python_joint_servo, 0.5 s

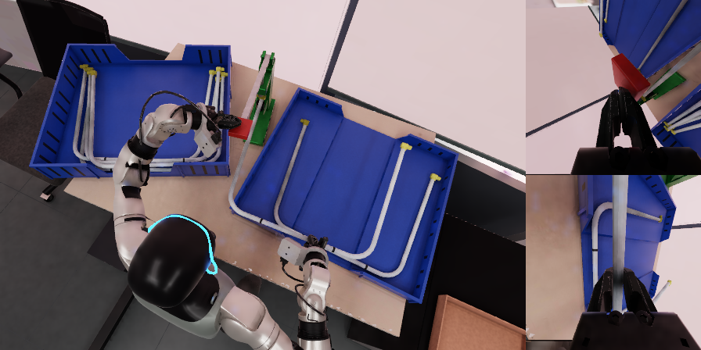R joints 21 -66 -30 -44 -11 18 57, 243 -222 135, 64 21 -73, 74 5 67, 13. L joints -88 58 -30 20 4 -27 -67, 380 72 333, 57 -67 -48, -19 45 -87, 0. Camera 20 -142 964, 38 14 -92, 43 -90 4
right.servo_j([0.359, -1.146, -0.517, -0.773, -0.194, 0.313, 1.000])
right.gripper.move(0.013)
left.servo_j([-1.530, 1.004, -0.529, 0.344, 0.073, -0.464, -1.175])
left.gripper.move(0.000)

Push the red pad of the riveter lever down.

right.servo_j([0.356, -1.146, -0.440, -0.798, -0.238, 0.352, 0.958])
right.gripper.move(0.000)
left.servo_j([-1.127, 1.073, -0.526, 0.020, 0.243, -0.393, -0.868])
